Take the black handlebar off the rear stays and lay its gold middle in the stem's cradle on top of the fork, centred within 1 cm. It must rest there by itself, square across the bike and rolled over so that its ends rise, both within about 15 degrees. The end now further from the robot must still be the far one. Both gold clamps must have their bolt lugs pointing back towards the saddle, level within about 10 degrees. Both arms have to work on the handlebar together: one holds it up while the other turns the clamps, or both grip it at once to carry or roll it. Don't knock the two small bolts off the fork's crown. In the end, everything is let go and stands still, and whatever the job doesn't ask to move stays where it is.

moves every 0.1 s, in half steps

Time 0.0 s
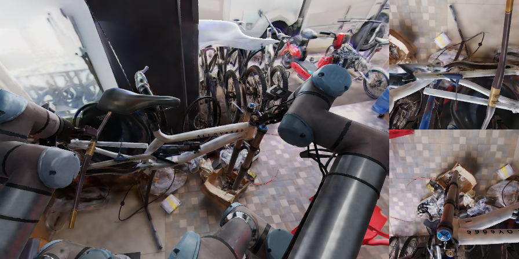C546 R573627377496589546401501490087 L394625362497588548401502490087

R506502517497504503500 L487508505500500502466
R512506532492510508500 L474518511501500504466
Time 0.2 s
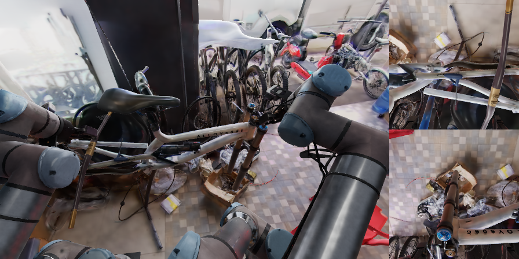C546 R573627377496589546401501490087 L394625362497588548401502490087

R526512572483522516500 L444540524502502508466
R539518608475532525500 L418562535500502510490
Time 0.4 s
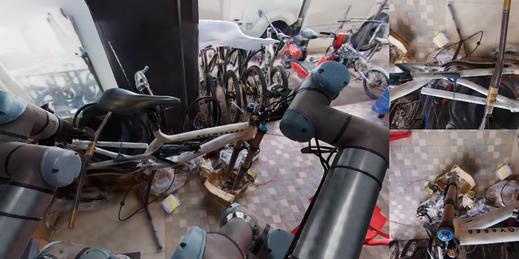C546 R574628379495590544400498492087 L392627363496588548401501490073

R551524642466542531500 L391586551501502514481
R562528668460548537500 L373606562502502518500
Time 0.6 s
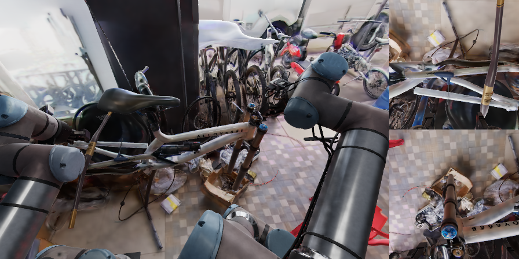C546 R577629389492592538400491502087 L385632366494587548400498490053

R566532684456552540500 L368622574503502520500
R568536693455554542500 L365632580503504520500
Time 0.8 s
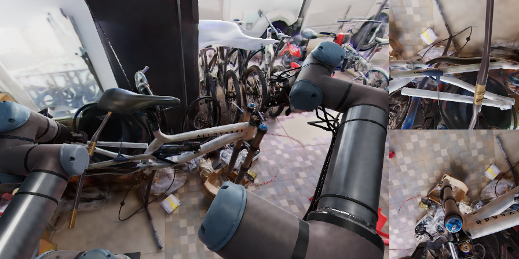C546 R581631399488595530402483514087 L377639371490587549401494491053

R568536693455556542500 L371640587501504520500
R567536691455554542500 L378646592501504520500
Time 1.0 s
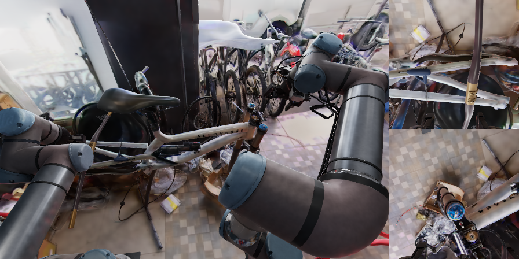C546 R584632408484596525405478524087 L371645375488586549401491491053

R559534673458550539500 L389646593501502520500
R552530654463544536500 L399646593503502520500
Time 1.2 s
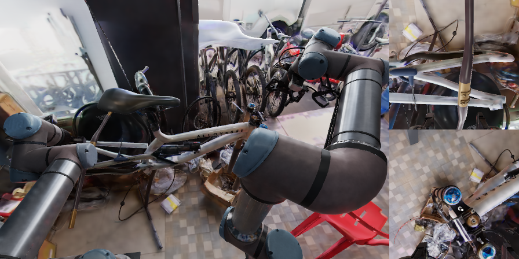C546 R589634422477596517412472539087 L362656382484585550401486492053

R542526621470536528500 L418632584502502518500
R532520595477528522500 L430618577501502514500
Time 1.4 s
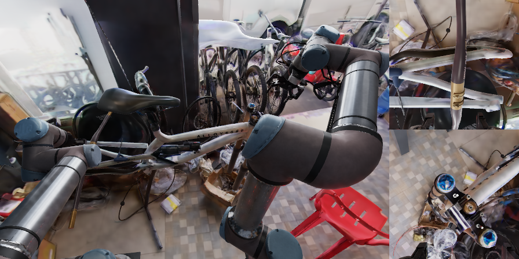C546 R592636430472595512418469548087 L357664388481584550402482492053

R522514563485518514500 L449594560501502512500
R511508538492510508500 L462574546500502508500
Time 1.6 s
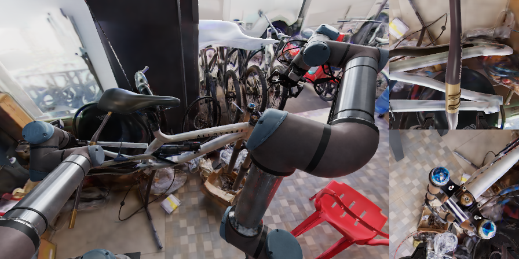C546 R594637434469594510421468553087 L354670392479584551402480493053

R507506521495506505500 L475550531
R503502512 L484530518
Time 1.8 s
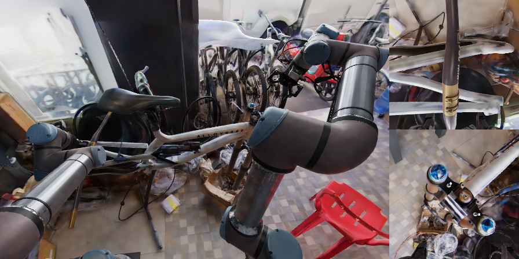C546 R594637436468594509422468554087 L352673394478583551403478493053

R501502506 L492518510
L495510503
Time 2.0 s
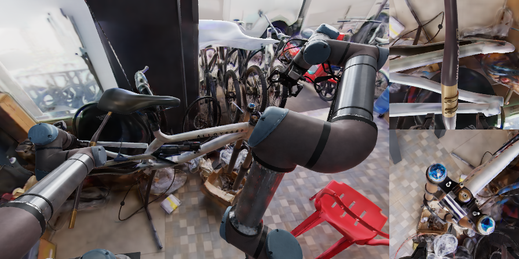C546 R594637436468594509423468555087 L352674395478583551403478493053

L497504503
L498504500
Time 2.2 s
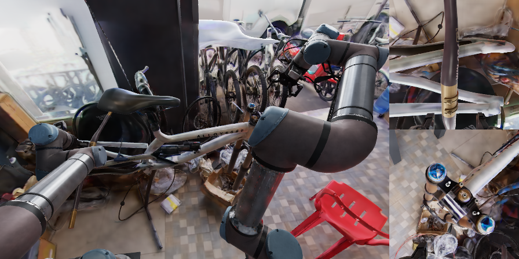C546 R594637436467594509423468555087 L351675395478583551403478493053

hold
hold
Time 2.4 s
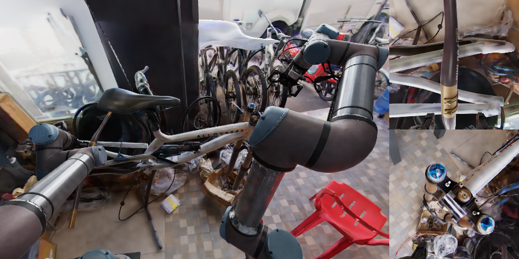C546 R594637436467594509423468555087 L351675395478583551403478493053

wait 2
L500514502
L499530504
L495570512499500502500
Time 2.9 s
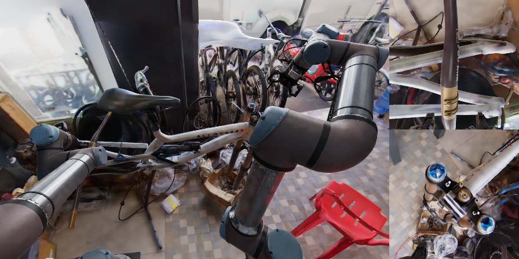C546 R594637436467594509423468555087 L351677395478583551403478493053

L490604517
L485626524497500505500
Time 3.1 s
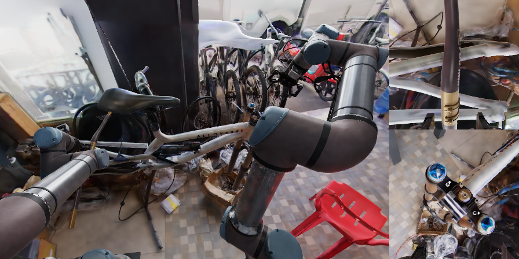C546 R594637436467594509423468555087 L351682396477583550403477493053

L482638529
L480626529
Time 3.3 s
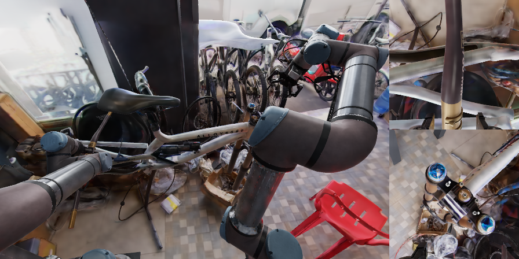C546 R594637436467594509423468555087 L350688397476583550403477493053

L480610529
L483586525
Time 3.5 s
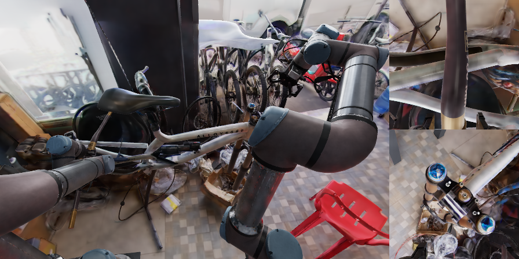C546 R594637436467594509423468555087 L348697400476583550403476494053

L486566520
L491544515500500500460
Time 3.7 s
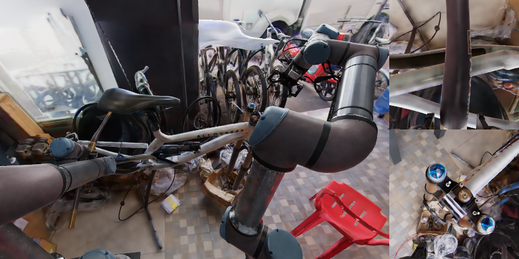C546 R594637436467594509423468555087 L347702401476583549403476494053

L494528510500500500460
L498514507500500500460
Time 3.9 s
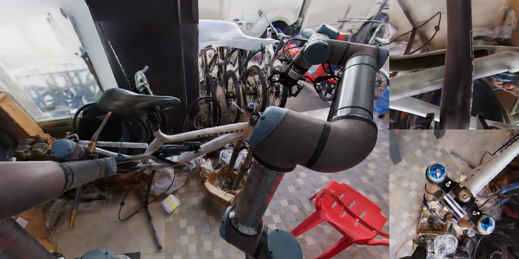C546 R594637436467594509423468555087 L347704401476584549403476494046

L499506504
L499502504500500500460
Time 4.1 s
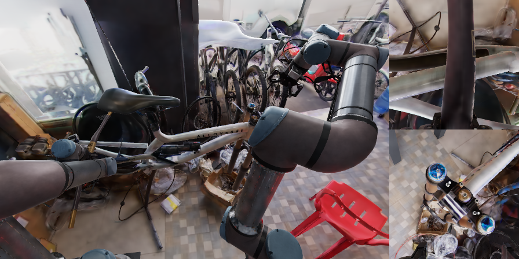C546 R594637436467594509423468555087 L347704402476583550403476493036

L500502502500500500464
L500502502500500500464
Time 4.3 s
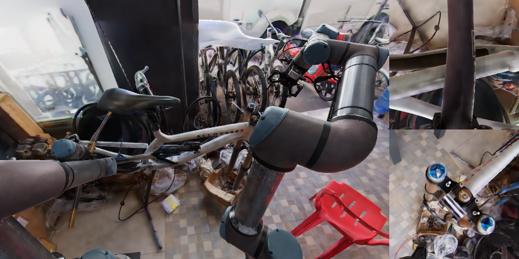C546 R594637436467594509423468555087 L347704402476583550403476493036

L500502500500500500464
hold
R490490494497506503460 L500488500
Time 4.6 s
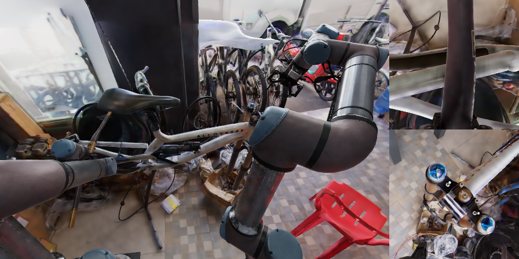C546 R594637436467594509423468555087 L347704402475583550403475493036

R481480490496510507460 L498474500500500498490
R462464480491522515460 L496438499501500494490
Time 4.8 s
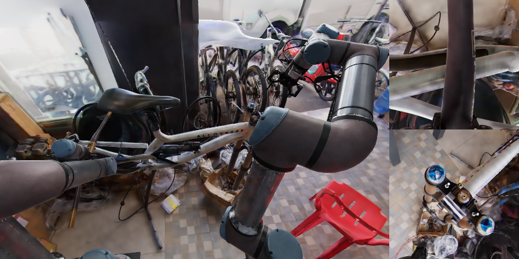C546 R593636436466594509424468557080 L347704401476584549403476494036

R448448472487530522490 L494402501502500489490
R436438466483536525460 L495356505502500485490
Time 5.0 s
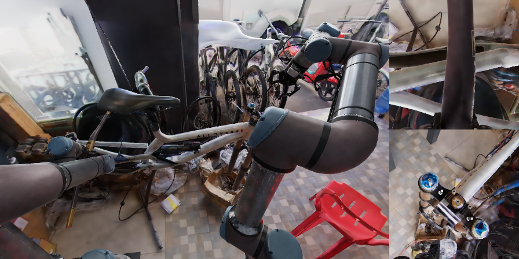C546 R591635435464593509427467560060 L346701401477584549403477493036

R429430462482540527460 L497320505502502481490
R426426460482542529472 L504294507503502479490
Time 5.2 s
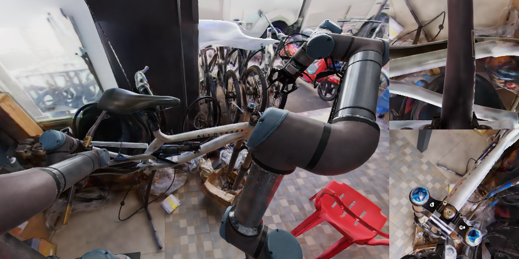C546 R586630432459591508436465568042 L346689402481585549402481494036

R425424461480542529471 L508276508503500477490
R424424459481542531482 L517268510504500472490
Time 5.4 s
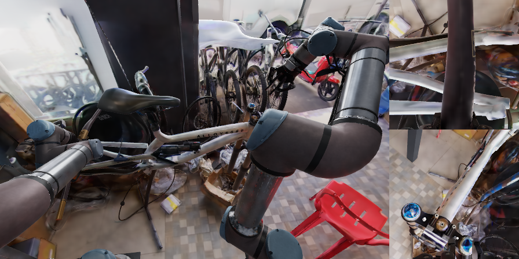C546 R583626430455589509442464573023 L346680403484585550401485494036

R424424459481542531500 L523264511503500470490
R424424459481542531500 L534262514505498470490
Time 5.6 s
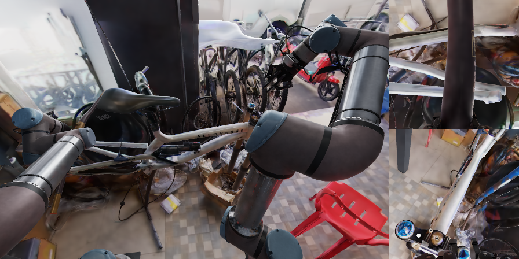C546 R577621427449585509454464581019 L347663404490586550401492494036

R424424459481544531500 L545264516505498468490
R425426461480542529500 L558266517504498466490
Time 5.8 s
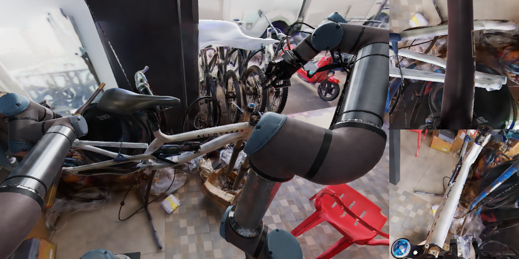C546 R573616425444582511464464586018 L350650405495586551400499493036

R427430462480542529500 L571270520506496466490
R439442468483534525500 L586276522506496464490
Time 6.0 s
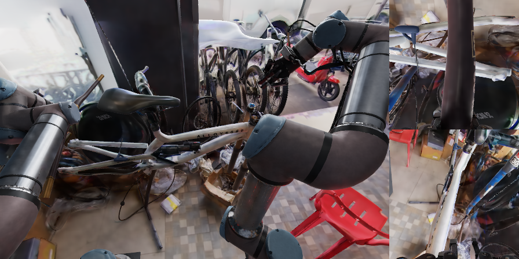C546 R568612422441579513473466590018 L354636406501586551400506493036

R448452474486528520500 L598282523507496461490
R465468482491520515500 L618292527509496461490
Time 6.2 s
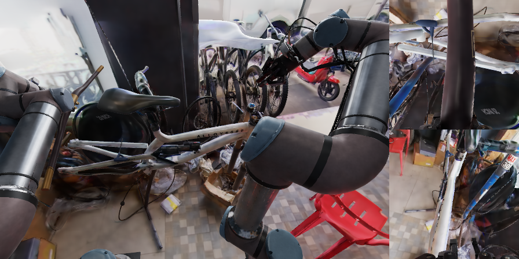C546 R565609421438577514481468593018 L359623408507585552401514492036

R479480489494512510500 L633302529508496459490
R488488493497508505500 L652318531510494458490
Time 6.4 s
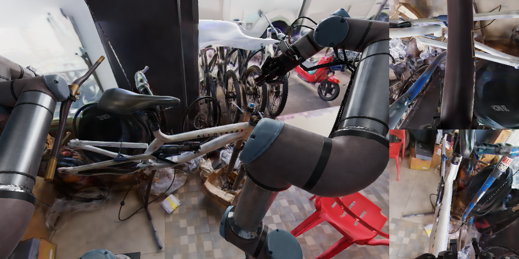C546 R563607420437576515484468594018 L367611410514583554403522491036

R495494497 L666330531510494458490
R498498499 L681352532512494458490
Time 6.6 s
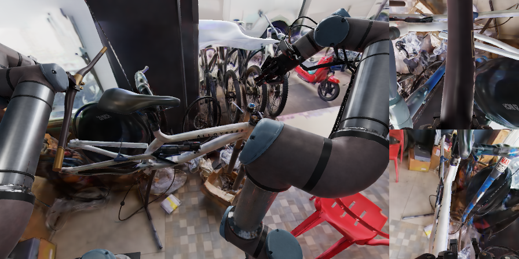C546 R563607420436576515485469594018 L376602412520580556405531490036

L693366531512494458490
L705382528514494457490
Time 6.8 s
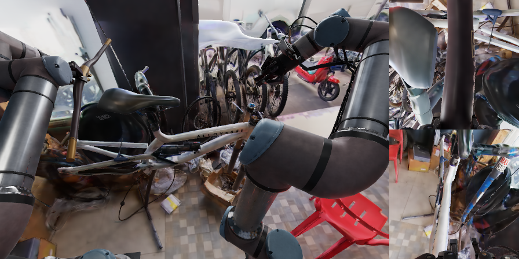C546 R563607420436576516486469594018 L387594414526577558408539490036

L713398528516496457490
L721416526517496459490
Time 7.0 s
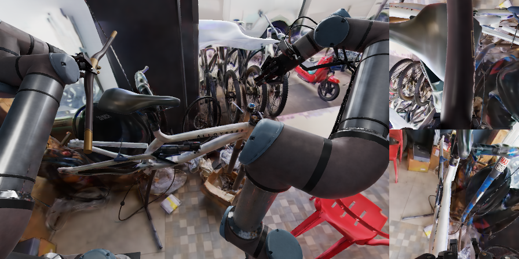C546 R563607420436576516486469594018 L400588416532573561412547490036

L726432523517496461490
L731450518517498461490
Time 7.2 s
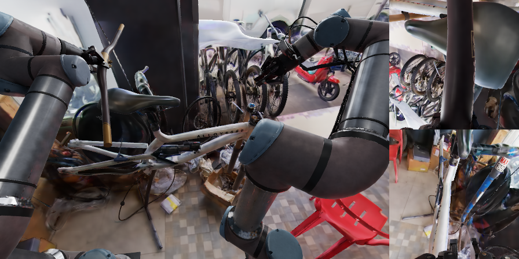C546 R563607420436576516486469594018 L410584418536569563416553491036

L732462515518498463490
L735476510518500463490
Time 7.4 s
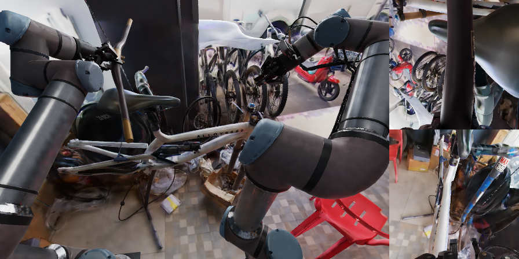C546 R563607420436576516486469594018 L427582419542562566421561493036

L735486508518500463490
L736498504518500465490
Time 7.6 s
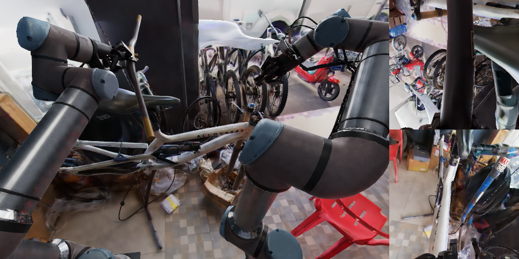C546 R563607420436576516486469594018 L438581420545558568425565494036

L735506500516502465490
L733514494517502467490
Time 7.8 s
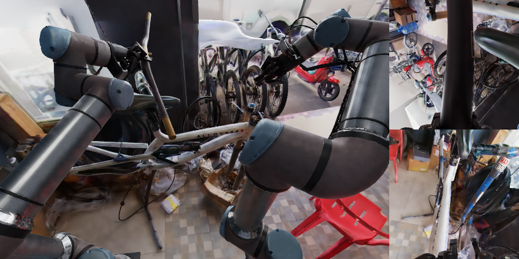C546 R563607420436576516486469594018 L455581421550551570431572497036

L732520490517504467490
L732530488517506467490
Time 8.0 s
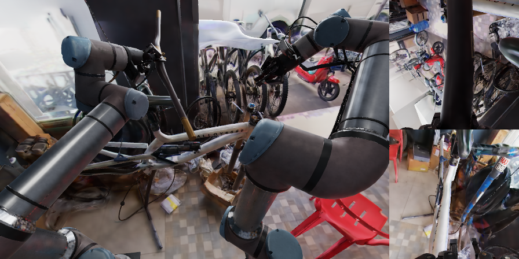C546 R563607420436576516486469594018 L469583421554545572436576500036

L731538485517506467490
L730542479517508467490
